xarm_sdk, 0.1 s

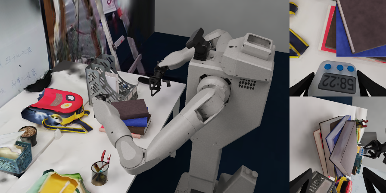R 447 -244 161, 0 90 -43, 0 43 90, 78. L 601 123 175, 15 -51 -85, -95 -31 2, 65. Base. Camera -178 1456 1360, 31 -77 -56, -93 -37 0
right.set_servo_cartesian([447.3, -243.7, 160.8, 115.6, 0.0, 179.8])
right.set_gripper_position(741)
left.set_servo_cartesian([601.0, 123.2, 175.4, 178.9, -31.8, -71.3])
left.set_gripper_position(618)
base.move(0.0, 0.0, 0.0)

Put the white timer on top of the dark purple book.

right.set_servo_cartesian([447.4, -243.9, 160.9, 115.6, 0.0, 179.8])
right.set_gripper_position(749)
left.set_servo_cartesian([579.2, 108.1, 170.3, 177.5, -31.1, -69.7])
left.set_gripper_position(512)
base.move(-0.2, 0.0, 0.0)
